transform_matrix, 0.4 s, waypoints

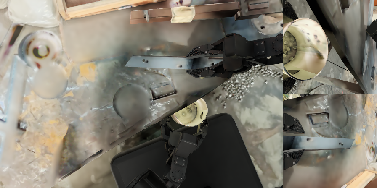R 321 -69 37, 24 67 -70, 94 -33 0, 36. L 209 -40 -100, 70 -53 -47, -61 -80 -1, 94. Camera 208 134 861, 9 -6 -99, -34 -94 2
right matrix: 0.231 0.944 0.236 0.321 0.666 -0.330 0.669 -0.069 0.709 0.002 -0.705 0.037; gripper: 0.036
left matrix: 0.372 -0.605 0.704 0.209 -0.289 -0.796 -0.532 -0.040 0.882 -0.006 -0.471 -0.100; gripper: 0.094

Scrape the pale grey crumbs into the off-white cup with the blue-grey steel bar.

right matrix: 0.235 0.944 0.232 0.322 0.670 -0.331 0.665 -0.069 0.704 -0.001 -0.710 0.015; gripper: 0.000
left gripper: 0.052
